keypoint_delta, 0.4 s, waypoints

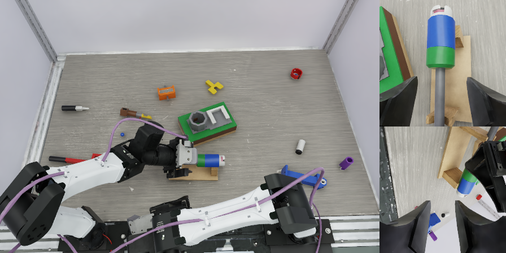R -20 825 239, -7 77 64, -22 -63 74, 32. L -6 861 388, 86 50 14, -1 29 -96, 64. Camera 959, -1 86 51, 100 1 0

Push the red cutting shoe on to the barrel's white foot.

R500500500499497504501503497 L502496501503497494504493502
